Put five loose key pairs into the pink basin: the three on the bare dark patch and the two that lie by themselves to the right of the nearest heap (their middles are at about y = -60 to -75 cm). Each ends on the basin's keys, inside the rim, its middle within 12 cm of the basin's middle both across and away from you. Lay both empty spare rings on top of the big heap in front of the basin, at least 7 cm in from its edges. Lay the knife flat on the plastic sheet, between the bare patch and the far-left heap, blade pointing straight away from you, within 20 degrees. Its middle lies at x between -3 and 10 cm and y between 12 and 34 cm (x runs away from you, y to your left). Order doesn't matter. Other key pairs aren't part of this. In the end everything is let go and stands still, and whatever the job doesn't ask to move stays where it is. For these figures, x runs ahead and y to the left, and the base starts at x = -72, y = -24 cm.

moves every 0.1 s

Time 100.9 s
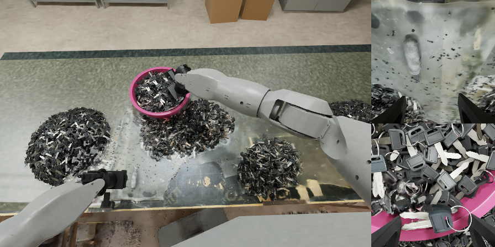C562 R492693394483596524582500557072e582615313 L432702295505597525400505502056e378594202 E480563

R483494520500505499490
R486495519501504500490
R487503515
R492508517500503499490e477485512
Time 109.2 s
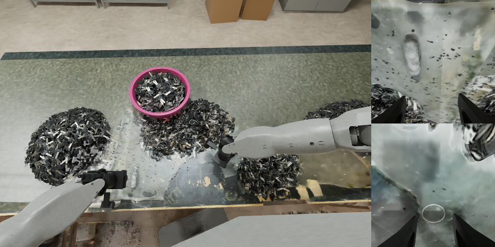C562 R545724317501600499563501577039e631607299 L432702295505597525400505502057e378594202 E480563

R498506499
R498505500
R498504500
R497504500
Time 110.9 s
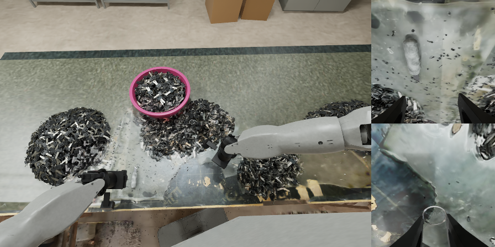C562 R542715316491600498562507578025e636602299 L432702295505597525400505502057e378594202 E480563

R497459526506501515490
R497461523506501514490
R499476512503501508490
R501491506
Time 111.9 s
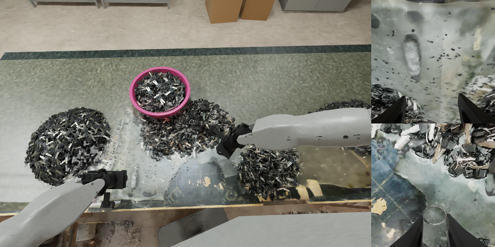C562 R541703323477597505562511578025e644594298 L432702295505597525400505502057e378594202 E480563

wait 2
R493501514502501503490
R486501528503503506490
R483501536504504507490
R482499538504504505490
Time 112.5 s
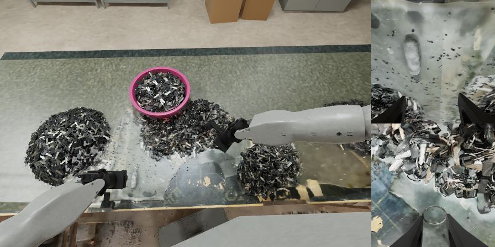C562 R538703331471595508564513576025e642595299 L432702295505597525400505502057e378594202 E480563

R482500536504504503490
R481501534503504503490
R481500533501504499490
R482500534500504495490
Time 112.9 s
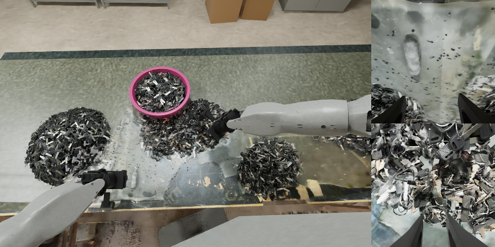C562 R531704346472595514568510572025e634598304 L432702295505597525400505502057e378594202 E480563

R480499535500503493490
R478501534498503491490
R481504531497503489490
R482504527497503490490
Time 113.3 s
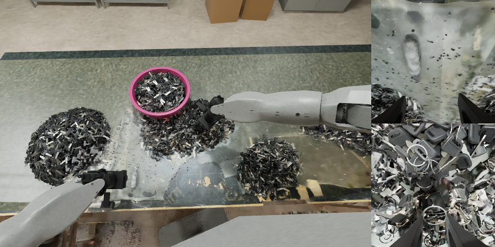C562 R526705359486598512572502569025e621602311 L432702295505597525400505502057e378594202 E480563

R487502515498501495490
R491506510e483494513
R495509510e486492513
R499509515501501498490
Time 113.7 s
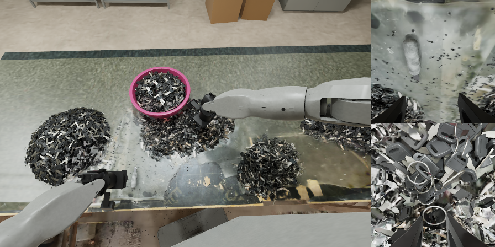C562 R523708362490599509573501569025e613602315 L432702295505597525400505502057e378594202 E480563

R494502517
R492503509
R493506504
R497505504
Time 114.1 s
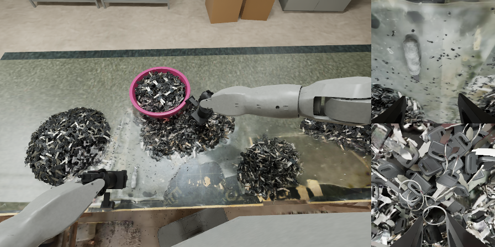C562 R521709366490599510573500568025e610602317 L432702295505597525400505502057e378594202 E480563

R500506504e494498504
R501507502e495499504
R500506502
R498503501500501500515
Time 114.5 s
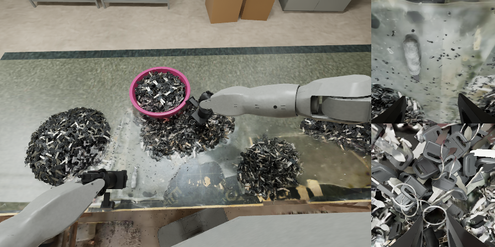C562 R521711367491599511573500568026e609602317 L432702295505597525400505502057e378594202 E480563

R499503499499501500515
R499502500499500500513
hold
hold
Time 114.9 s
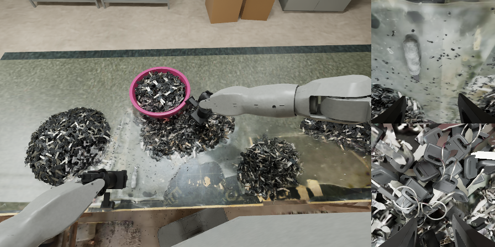C562 R521711367490599510573500568038e608602318 L432702295505597525400505502057e378594202 E480563

hold
R501502499
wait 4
R501484498501500501500
R502467495501500502500
R505460487503500507500
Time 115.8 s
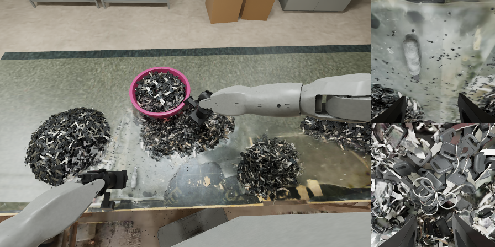C562 R518704363487599510572503569038e613599317 L432702295505597525400505502057e378594202 E480563

R514462487505501510500
R523468481505501511500
R523472475505501510500
R515485482502501506500
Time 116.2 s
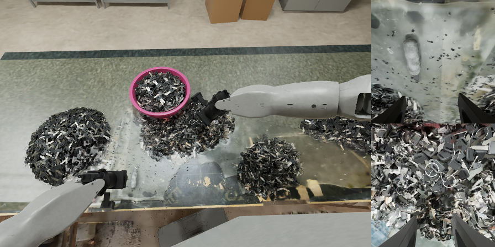C562 R522691358474595517572508569038e628593313 L432702295505597525400505502057e378594202 E480563

R509497492
R502501502
hold
hold
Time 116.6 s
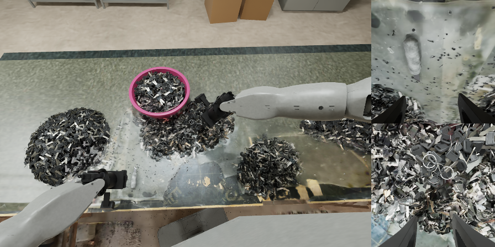C562 R526690356473595517573509568038e632592311 L432702295505597525400505502057e378594202 E480563

hold
hold
hold
hold
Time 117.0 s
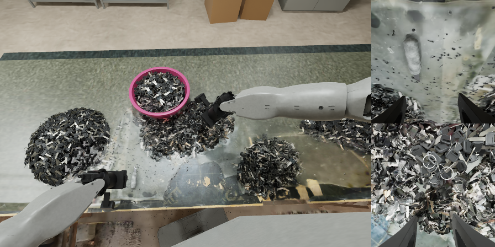C562 R526690356473595517573509568038e632592311 L432702295505597525400505502057e378594202 E480563

hold
hold
hold
hold
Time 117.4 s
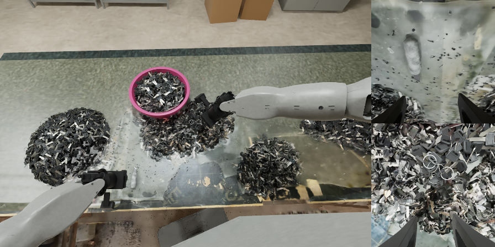C562 R525690356473595517573509568038e632592311 L432702295505597525400505502057e378594202 E480563

hold
hold
hold
hold
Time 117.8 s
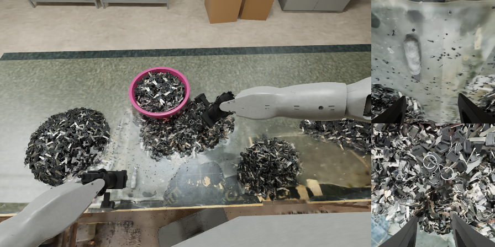C562 R525690356473595517573509568038e632592311 L432702295505597525400505502057e378594202 E480563

done
